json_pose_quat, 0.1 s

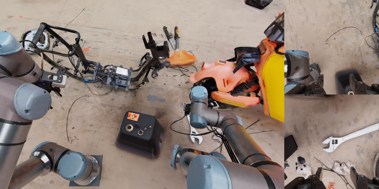R 274 -358 278, -10 -35 -93, 97 -25 -1, 61. L 229 390 611, 0 0 -100, 92 -40 0, 57. Camera -91 31 1201, 51 -2 -86, 0 -100 2
{"right": {"position": [0.274, -0.358, 0.278], "rotation": [0.108, 0.778, 0.601, -0.148], "gripper": 0.061}, "left": {"position": [0.229, 0.390, 0.611], "rotation": [0.001, 0.836, 0.548, -0.001], "gripper": 0.057}}

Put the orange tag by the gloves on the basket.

{"right": {"position": [0.248, -0.469, 0.242], "rotation": [0.068, 0.798, 0.592, -0.091]}, "left": {"rotation": [0.000, 0.836, 0.548, -0.001], "gripper": 0.058}}
